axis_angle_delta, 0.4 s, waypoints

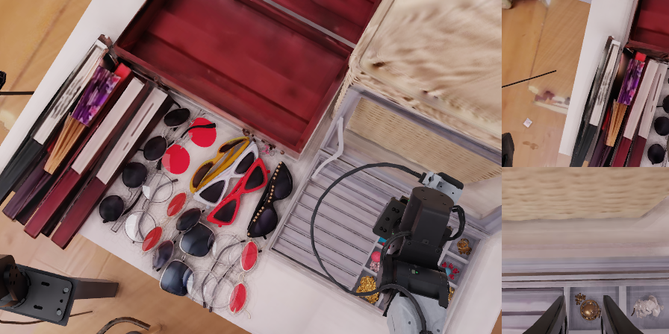R 359 -283 78, 58 -6 -81, -13 -99 -2, 25. L 272 372 317, 51 5 -86, 10 -100 0, 98. Camera 139 -82 1093, 18 7 -98, 35 -94 0

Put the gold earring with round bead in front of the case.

right position: 0.0 -0.4 -1.8; rotation: 0.04 0.96 0.28 2.1; gripper: 2.4
left position: 0.0 0.0 0.0; rotation: 0.23 -0.81 -0.54 0.1
